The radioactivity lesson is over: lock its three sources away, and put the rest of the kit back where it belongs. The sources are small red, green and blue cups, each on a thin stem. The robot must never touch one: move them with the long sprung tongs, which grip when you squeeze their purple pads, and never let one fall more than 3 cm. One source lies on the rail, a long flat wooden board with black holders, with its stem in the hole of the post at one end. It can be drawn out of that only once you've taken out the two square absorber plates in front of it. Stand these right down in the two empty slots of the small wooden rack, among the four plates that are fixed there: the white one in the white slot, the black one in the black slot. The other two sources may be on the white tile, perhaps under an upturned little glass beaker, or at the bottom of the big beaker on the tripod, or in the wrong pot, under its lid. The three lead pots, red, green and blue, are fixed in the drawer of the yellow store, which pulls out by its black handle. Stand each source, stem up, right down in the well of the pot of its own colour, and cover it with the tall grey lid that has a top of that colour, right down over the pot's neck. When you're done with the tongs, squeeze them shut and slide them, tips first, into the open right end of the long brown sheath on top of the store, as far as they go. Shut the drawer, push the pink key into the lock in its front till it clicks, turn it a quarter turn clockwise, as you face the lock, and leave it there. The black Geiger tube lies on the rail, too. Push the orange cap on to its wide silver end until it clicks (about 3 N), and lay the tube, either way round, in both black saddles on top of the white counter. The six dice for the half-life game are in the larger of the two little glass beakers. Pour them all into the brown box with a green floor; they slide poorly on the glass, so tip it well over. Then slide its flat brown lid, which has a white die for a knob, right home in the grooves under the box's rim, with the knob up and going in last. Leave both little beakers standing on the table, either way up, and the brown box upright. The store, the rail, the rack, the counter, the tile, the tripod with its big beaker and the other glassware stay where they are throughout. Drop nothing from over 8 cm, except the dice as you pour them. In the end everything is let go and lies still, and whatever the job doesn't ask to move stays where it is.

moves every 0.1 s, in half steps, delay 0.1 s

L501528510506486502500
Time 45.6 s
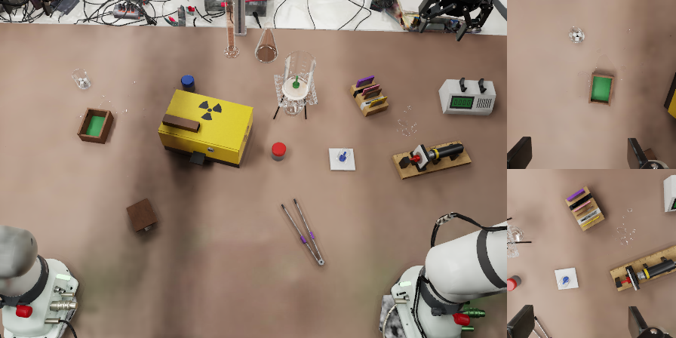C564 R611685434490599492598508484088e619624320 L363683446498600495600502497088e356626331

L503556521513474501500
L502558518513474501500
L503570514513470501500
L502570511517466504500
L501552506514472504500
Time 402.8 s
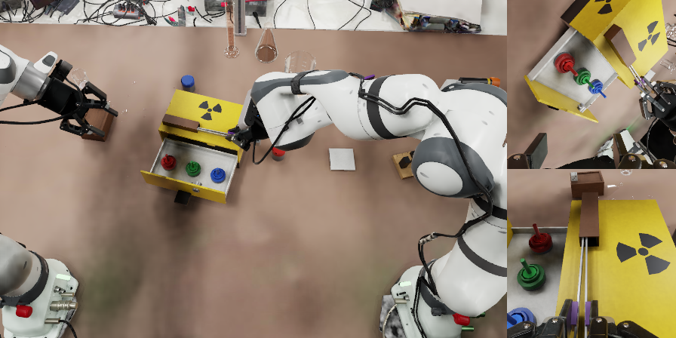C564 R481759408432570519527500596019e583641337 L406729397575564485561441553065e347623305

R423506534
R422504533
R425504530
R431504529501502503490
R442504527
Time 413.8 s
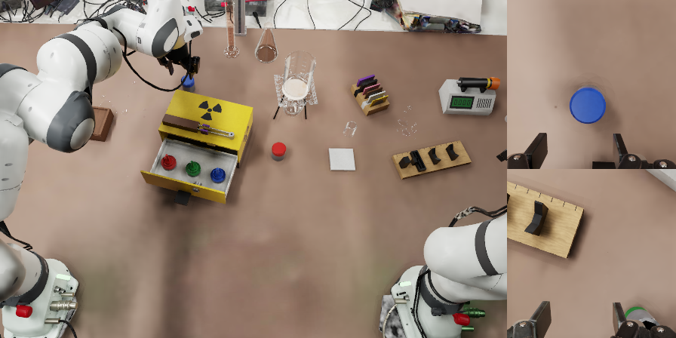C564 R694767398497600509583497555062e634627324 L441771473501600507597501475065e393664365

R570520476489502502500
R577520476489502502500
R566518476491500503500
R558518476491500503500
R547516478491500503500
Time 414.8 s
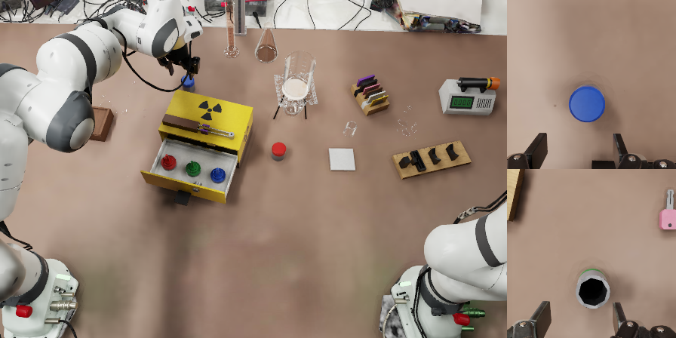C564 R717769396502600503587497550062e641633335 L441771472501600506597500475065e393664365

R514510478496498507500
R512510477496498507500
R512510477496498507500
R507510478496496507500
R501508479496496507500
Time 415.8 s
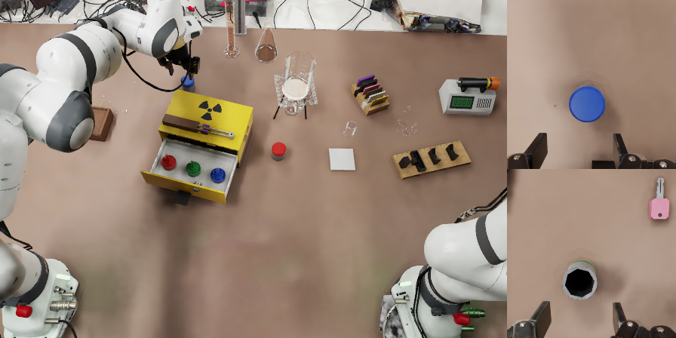C564 R721770395502600501587498549062e643635337 L441771472501600506597500475065e393664365

R494504487
R494502494
R493502500
R492502502
R493502503
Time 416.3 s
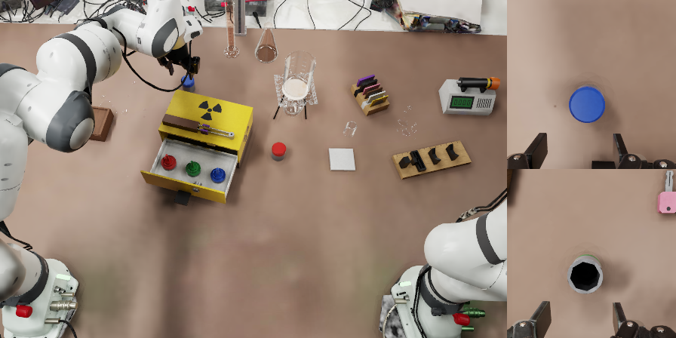C564 R721771393500600499586500550062e643635337 L441771472501600507597500475065e393664365

R493500503
R495500504
R495498504
R498498503
hold
hold
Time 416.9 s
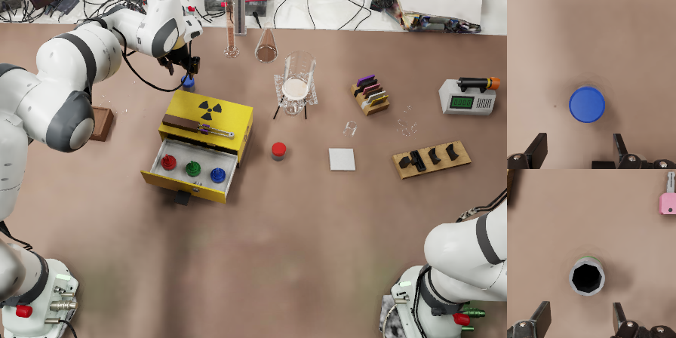C564 R721771393499600500587501550062e643635337 L441771472501600507597500475065e393664365

hold
L506524516
L512544529
L514550533
L515562539
L515562536
L515558531
L515548529
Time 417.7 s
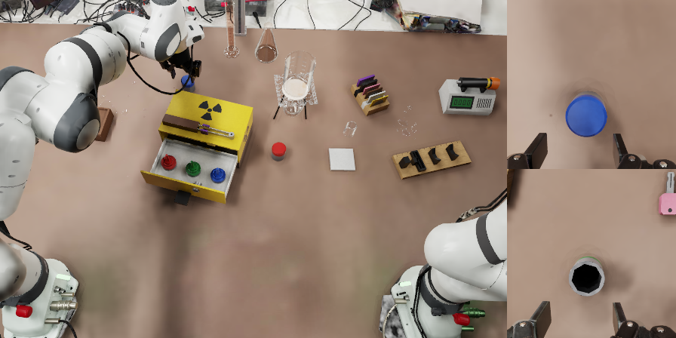C564 R721771393500600500587500550062e643635337 L441778475501600506597500475065e394669368

L515536524
L512530522
L511526519
L511526517
L511528517
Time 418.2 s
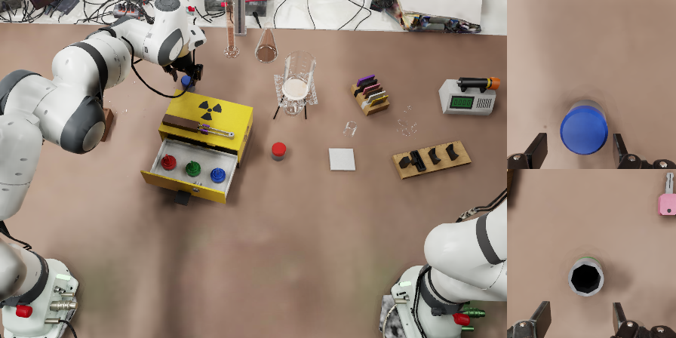C564 R721771394500600500587500550062e643635337 L442784476501600506597501474065e395674370

L511530517
L511524517
L511520517
L509514515
L510510514
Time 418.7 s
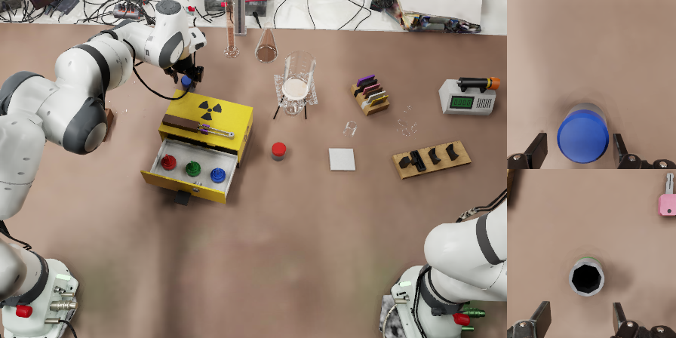C564 R721771393500600500587500550062e643635337 L442786476501600506597501474065e395676371

L510508514
L510508514
L510510511
L507508507
L503506502
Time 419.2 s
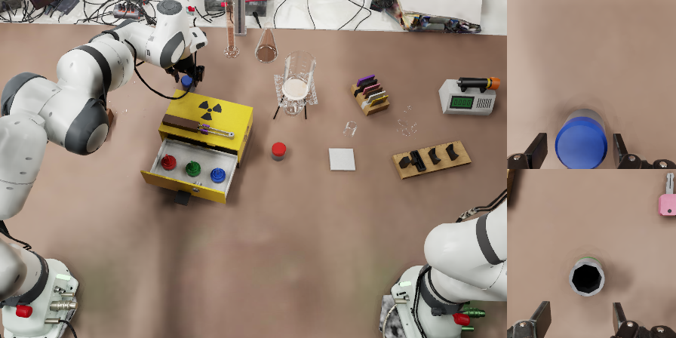C564 R721771393500600500587500550062e643635337 L443787478501600507597501474065e395678371

hold
L500496496
L500494496
L499494494
L499496494
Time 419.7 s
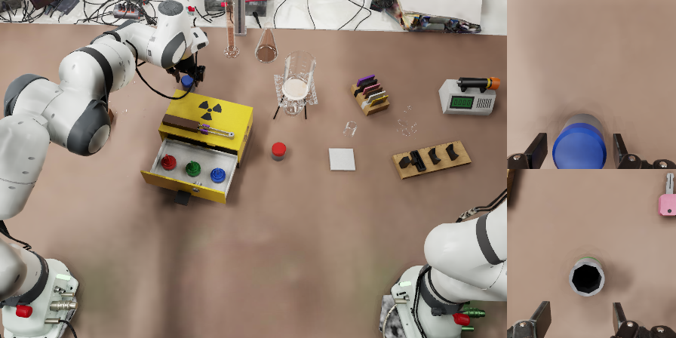C564 R721771393500600500587500550062e643635337 L443788479501600507597501474065e396680372

L499498494
L499498494
L498498496
L498498496
L498498496
L498498496
L498498496
L498498496
L498498496
L498498496
L498498496
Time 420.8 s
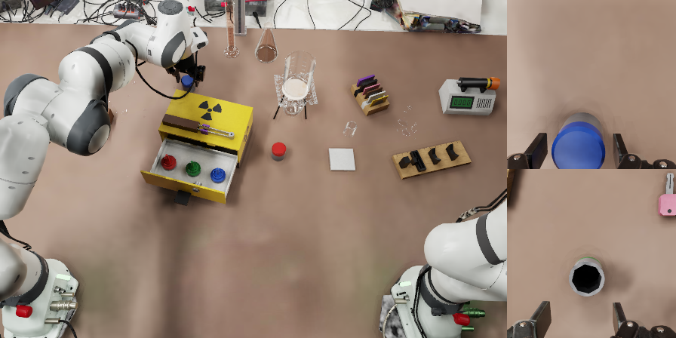C564 R721771393500600500587500550062e643635337 L443788479501600507597500475065e395679372

hold
hold
hold
hold
hold
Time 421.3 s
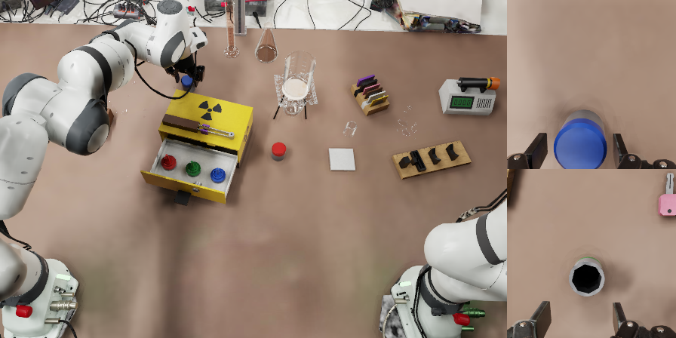C564 R721771393500600500587500550062e643635337 L443787478501600506597500475065e395679371

hold
L502502501501502498460
L502502501501502498460
L501500503501502498460
L502500504501502498460
L502502504501500498460
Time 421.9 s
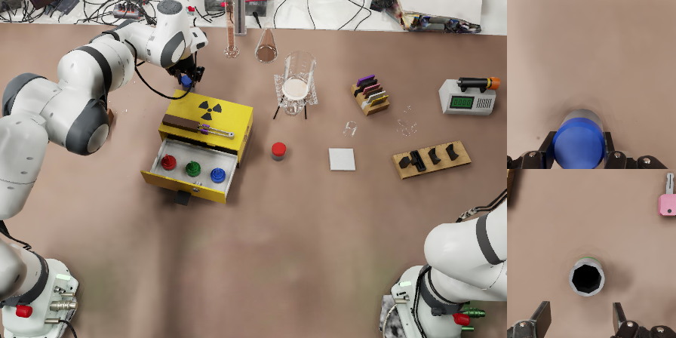C564 R721771393500600500587500550062e643635337 L443787478501600506597500474047e395679371

L502500504501500498460
hold
hold
hold
hold
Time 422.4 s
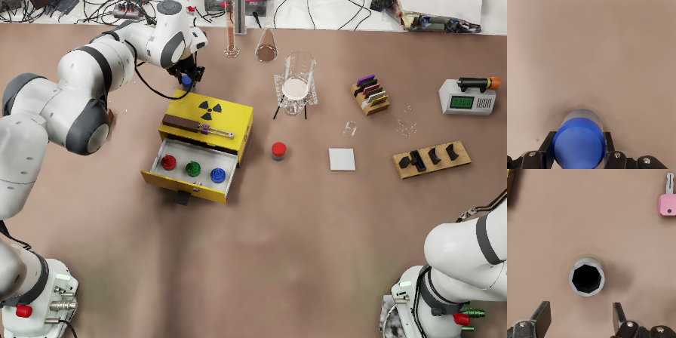C564 R721771393500600500587500550062e643635337 L443787478502600507597500474047e395678371

L500456496
L503410492
L506372473
L508350451
L510346430
L508352417497500505490
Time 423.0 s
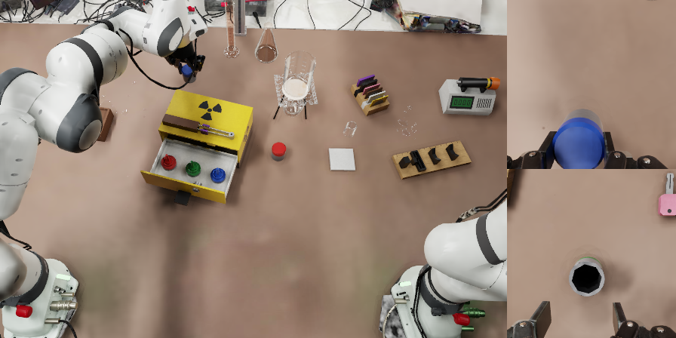C564 R721771393500600500587500550062e643635337 L446771477505600508596497474047e394669368

L507368404497498508490
L504380398498496511490
L503410397500496512490
L500432400500496512490
L498450403500494512490
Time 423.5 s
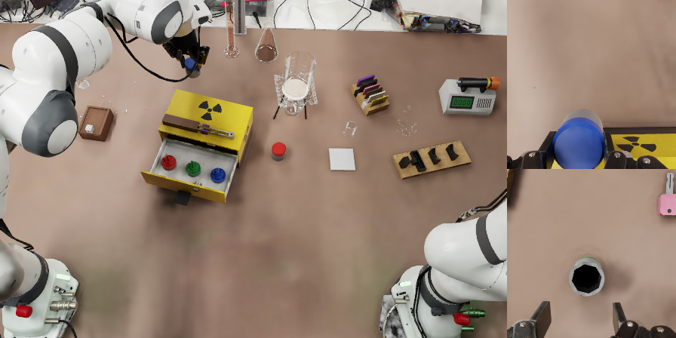C564 R721771393500600500587500550062e643635337 L453747461507600506596495472047e391651356

L489472433502494511490
L490482434502494511490
L496488433503494509490
L504488424505496510490
L502490442506496509490
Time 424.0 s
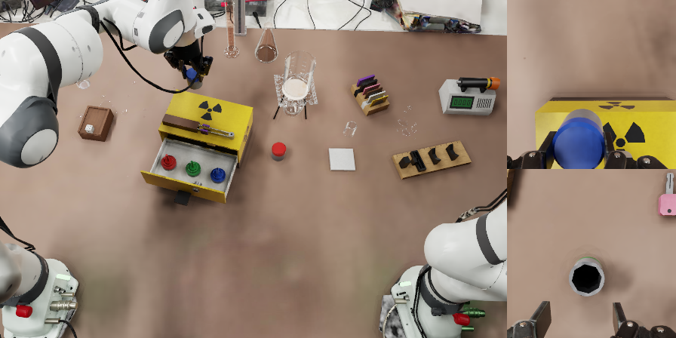C564 R721771393500600500587500550062e643635337 L455742446505600504596496473047e389642347

L505488437506496509490
L506490432507496507490
L510492423507496507490
L505492441506496506490
L507492438506496506490
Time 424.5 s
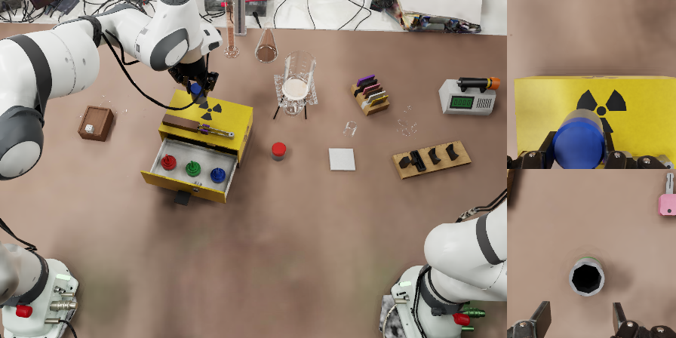C564 R721771393500600500587500550062e643635337 L460742432504600504596497473047e387637340

L505490437506496506490
L511492428507496507490
L507492445507496507490
L510490440508496505490
L510490437508496505490
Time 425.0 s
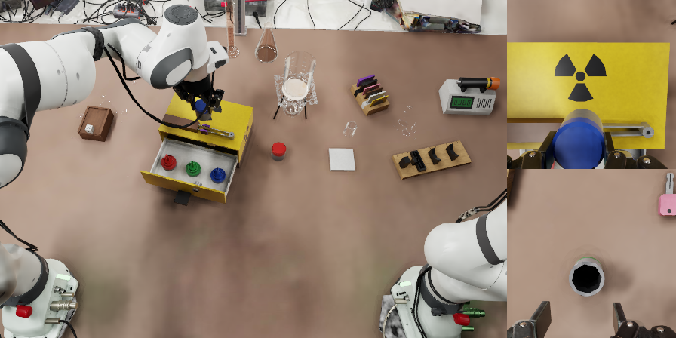C564 R721771393500600500587500550062e643635337 L464742418504600503596497473047e385633334

L514492428508496505490
L509492446508496505490
L510496444507496504490
L511504443507496504490
L515510433508496505490
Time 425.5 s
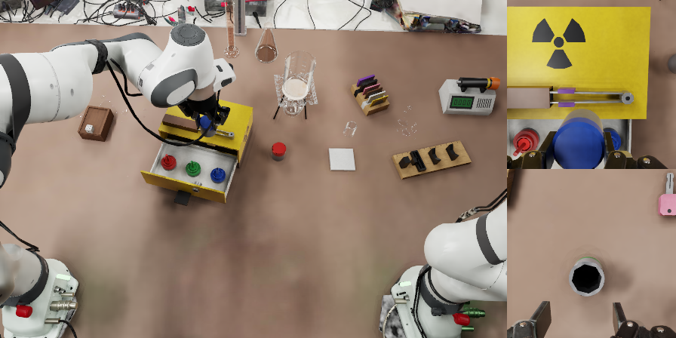C564 R721771393500600500587500550062e643635337 L468743405503600503596497473046e383631329

L510506452508496505490
L511514450509496504490
L511518454509496504490
L511522454508496503490
L511520457508496503490
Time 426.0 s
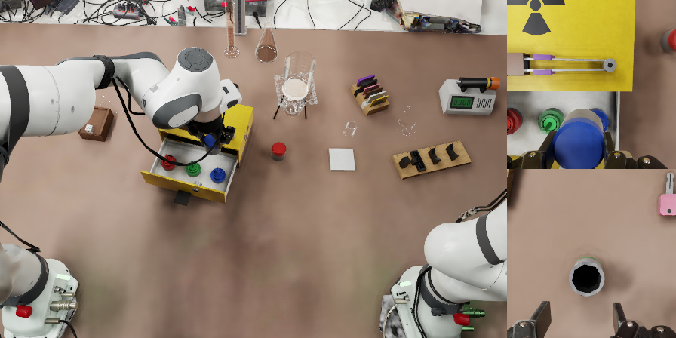C564 R721771393500600500587500550062e643635337 L471747392503600503596498473046e382630325

L507522471508496503490
L504520486509496504490
L502520497509496504490
L501518503508496503490
L504516505508498503490
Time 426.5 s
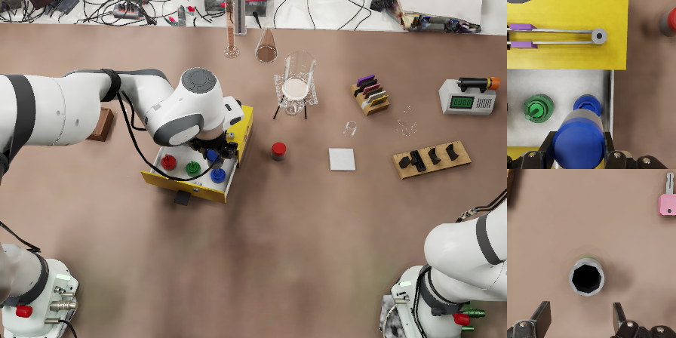C564 R721771393500600500587500550062e643635337 L472753385503600503596498474046e383630324

L505516508508498503490
L507516507507498504490
L509518508507496504490
L511518509507496504490
L511514512508496503490
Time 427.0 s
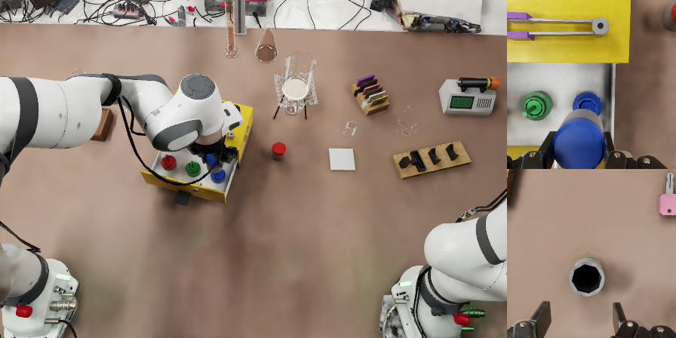C564 R721771393500600500587500550062e643635337 L472755383503600503596498474046e383630324

L510510514508498503490
L509506515508498503490
L509502515507498504490
L509502515507498504490
L509502515507498504490
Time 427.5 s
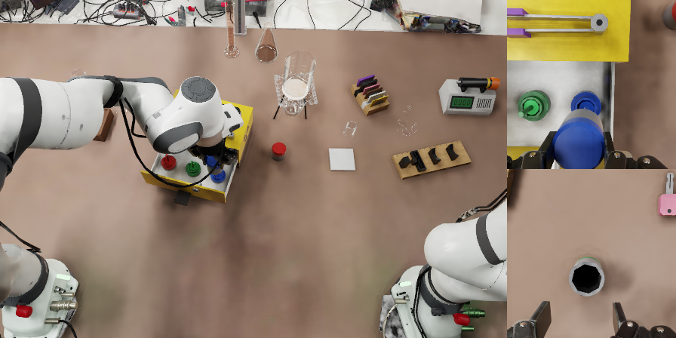C564 R721771393500600500587500550062e643635337 L472756383503600503597498474046e384630325

L510502514505498503490
L511500512
L511500509
L507500507
hold
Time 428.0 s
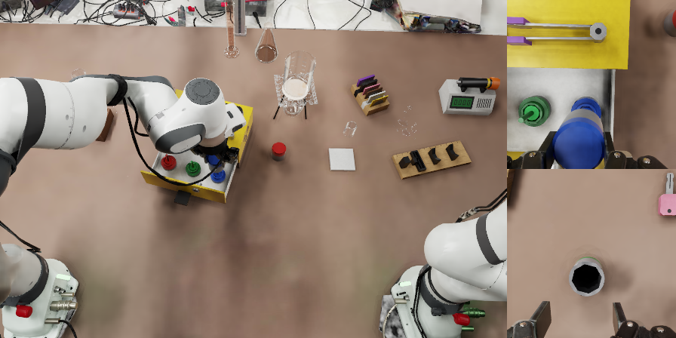C564 R721771393500600500587500550062e643635337 L473757385502600506597500475046e385631325

hold
L497498498
L495498497
L495498497
L495496497
L497496498
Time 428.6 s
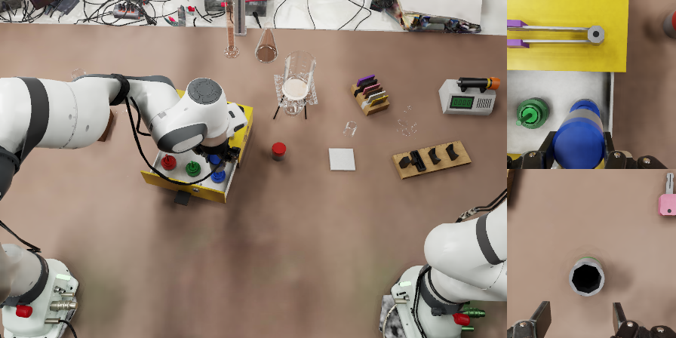C564 R721771393500600500587500550062e643635337 L474757385501600506597500475046e386631326

L497496498
L497496498
L497496498
L498496499
L498496499
L498496499
L498496499
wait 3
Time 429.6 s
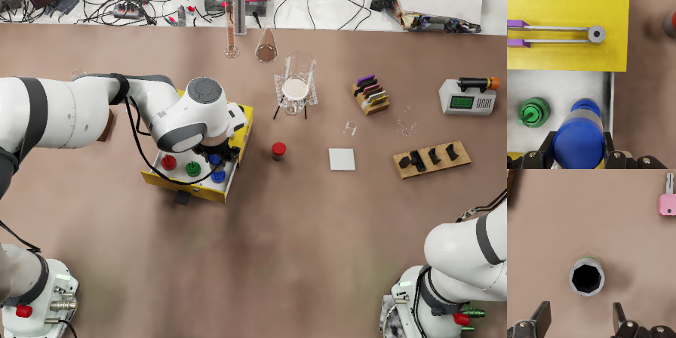C564 R721771393500600500587500550062e643635337 L474756385501600506597500475046e386631325

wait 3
L497518498
L497534498
L498548499
L503554502
L507554507
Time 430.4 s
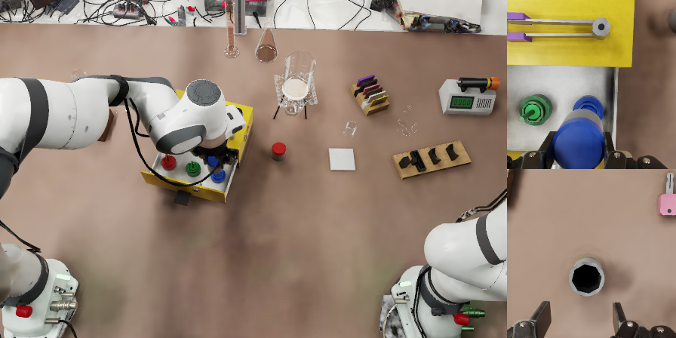C564 R721771393500600500587500550062e643635337 L472759384500600505597501475046e386631326

L509550508
L511540509
L509534508
L509532508
L508532510
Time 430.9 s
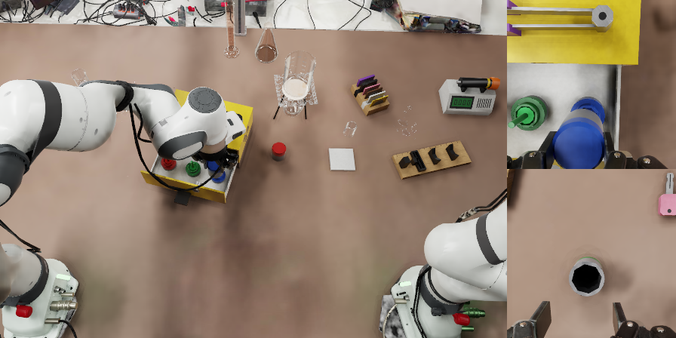C564 R721771393500600500587500550062e643635337 L472764384500600505597501474046e388633327

L508534510
L508532510
L508526510
L508520510
L508516510
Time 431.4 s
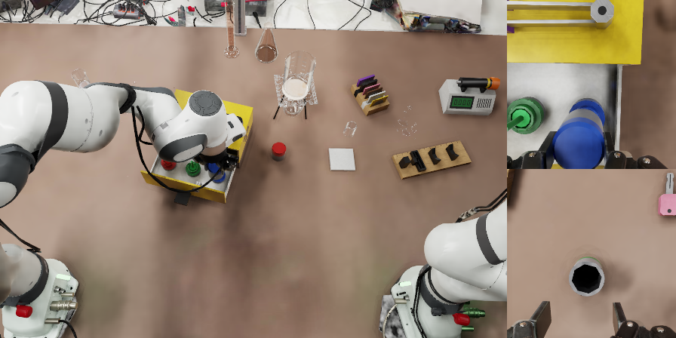C564 R721771393500600500587500550062e643635337 L472767384500600505597501474046e390634328

L508514510
L506514509
L504512505
L502508504
hold
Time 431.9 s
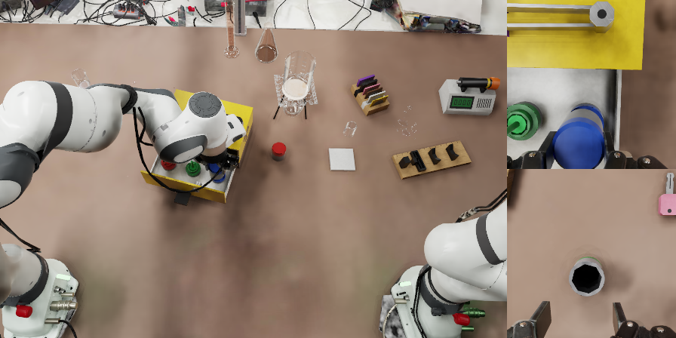C564 R721771393500600500587500550062e643635337 L473769385501600506597500475046e391634329

L503498502
L503494502
L502494501
L502496501
hold
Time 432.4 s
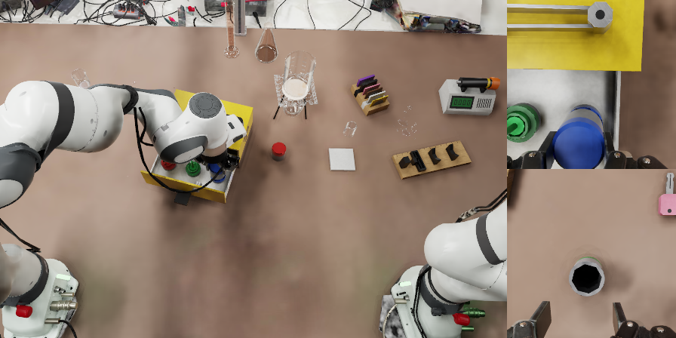C564 R721771393500600500587500550062e643635337 L473769385502600506597500475046e391635329

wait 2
L498502499
L498508499
L498512499
L498516499
L498514499
L500512500
L502508501
L502506501
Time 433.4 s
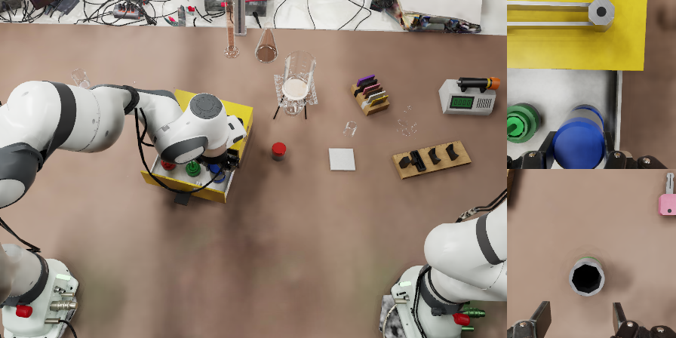C564 R721771393500600500587500550062e643635337 L473770385501600506597501475046e392635329

L502506501
L502506501
L502506501
L502506501
L502504501
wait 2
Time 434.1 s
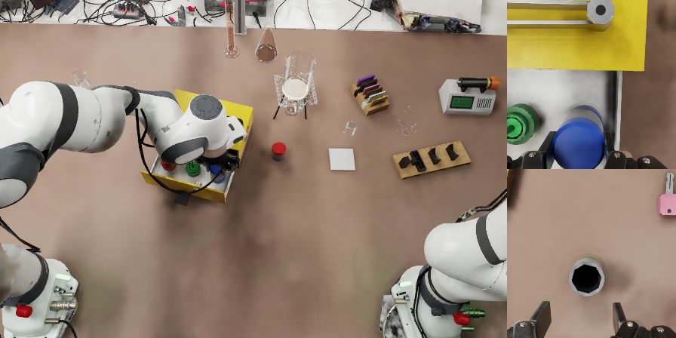C564 R721771393500600500587500550062e643635337 L473771385501600506597500475046e392635330

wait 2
L500500500
L498502499
L498502499498500499516
L498502499498500499516
L498502499498500499516
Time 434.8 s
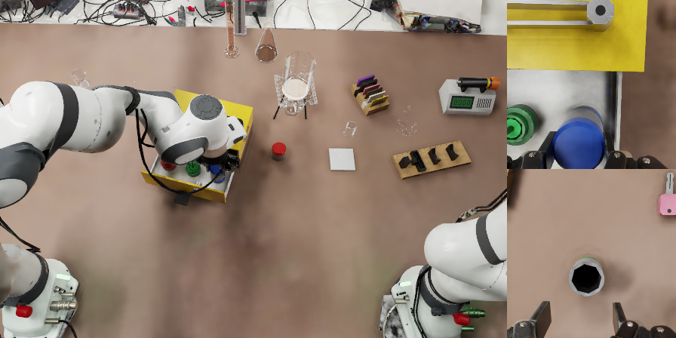C564 R721771393500600500587500550062e643635337 L473772385501600506597500475049e392635330

L498502499498500499509
L499502497
L500502496
L500502496
L500502496
L499502497
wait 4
L507456500500502500500
L514412504500504500500
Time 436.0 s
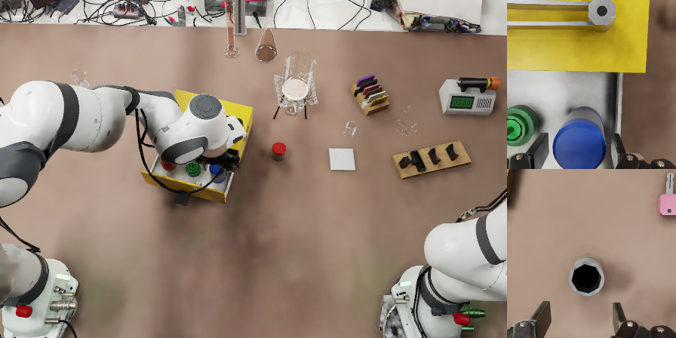C564 R721771393500600500587500550062e643635337 L473772385502600506597500475062e392635330

L545384519500516500500
L569370533499526502500
L584396540499530502500
L590434544501528503500
L592468545501528503500
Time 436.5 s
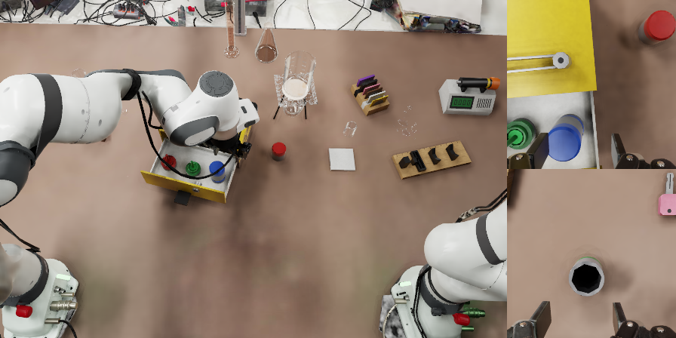C564 R721771393500600500587500550062e643635337 L483754389504600506593499463062e391634329

L570496536500520504500
L570512538500520504500
L574518543500520504500
L585516548500524504500
L568510539500518504500
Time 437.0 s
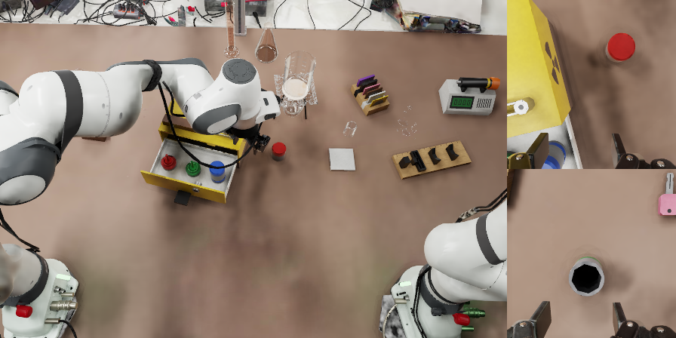C564 R721771393500600500587500550062e643635337 L496753395505600506586498449062e398641334

L567524541500518504505
L565538540500520504505
L565546540501522506500
L554540535501518506500
L544542531502514504500
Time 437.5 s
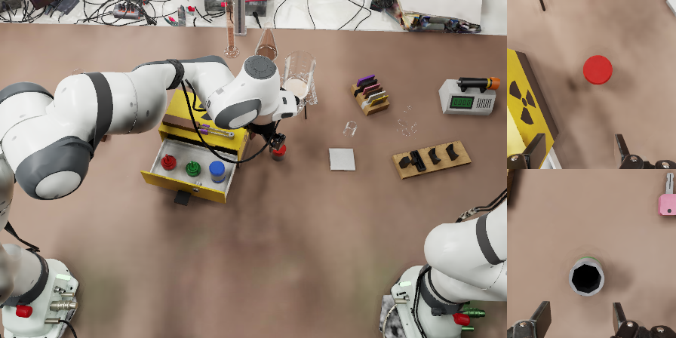C564 R721771393500600500587500550062e643635337 L508759401506600504579498438067e406651340

L536536528504512505500
L529532526504510505500
L525526524504510505500
L520520520504508505500
L516516520504508505500
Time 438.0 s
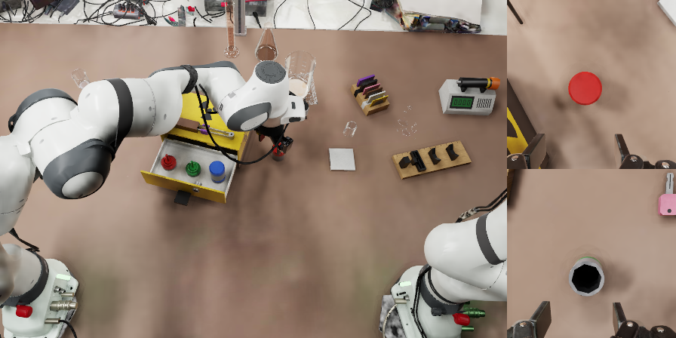C564 R721771393500600500587500550062e643635337 L514767403507600503574497433067e412659344

L512512518506506506500
L510510518506506506500
L510510518506506506500
L508512517506506506500
L506508516506504506500
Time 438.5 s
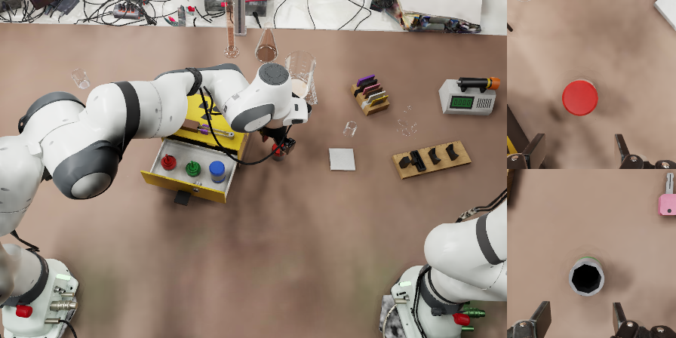C564 R721771393500600500587500550062e643635337 L516770404508600503572496431067e414663345

L503504514506504506500
L501498513506502506500
L499494513506502506500
L499494513506502506500
L497494512505502508500
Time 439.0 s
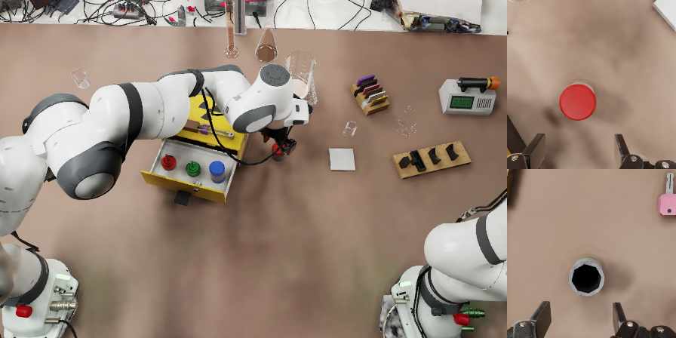C564 R721771393500600500587500550062e643635337 L517771405508600503571497430067e414665345

L499496509504500505500
L500498507
L502502504
hold
hold
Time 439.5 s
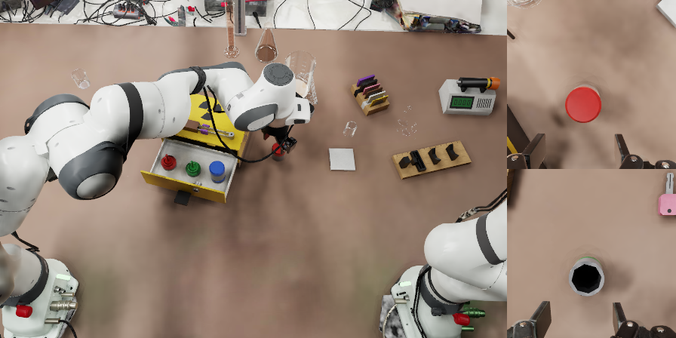C564 R721771393500600500587500550062e643635337 L517770406506600505570500429067e415666346

hold
hold
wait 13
R493526515 L510522511
R488546526 L519540522
R488552530 L524548525
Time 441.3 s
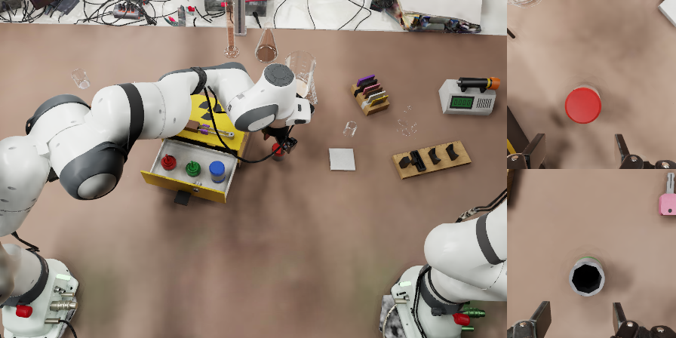C564 R720772393500600500587500550062e643635338 L517771406505600505571500430067e415667346

R490560530 L523560527
R495556526 L522562524
R498550522 L517558521
R500542519 L517548518
R501532517 L515536517
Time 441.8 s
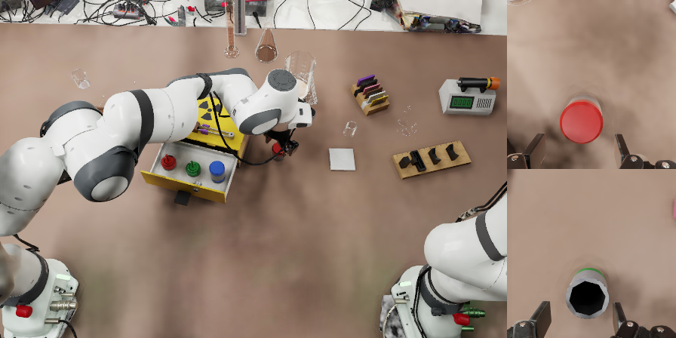C564 R719781396500600497586501550062e645639344 L519780409505600504572499430067e418674348

R500526514 L514528516
R500522514507500500500 L513526513
R500522512507498500500 L511526512
R500522512507498500500 L510528511
R500524512506500502500 L511530512
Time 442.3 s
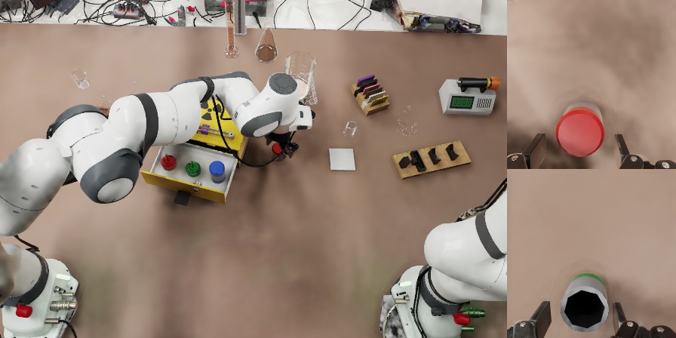C564 R719785396501600497587501550062e646642347 L520784409504600504572500430067e419678349

R501520510506500502500 L511526512
R501514510506500502500 L511520512
R502508511506500502500 L511514512
R501504510507500500500 L511510512
R501504510509500501500 L511510512
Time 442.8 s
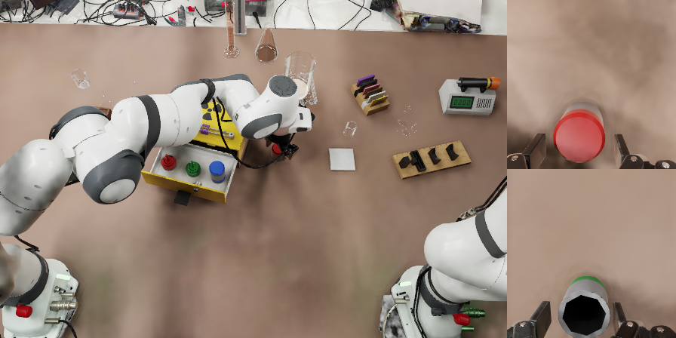C564 R719787396501600497587501550062e646643348 L520786409504600504572500430067e420680349

R499504509508500503500 L511510512
R498504506 L508510510
L506510509
L504506505
hold
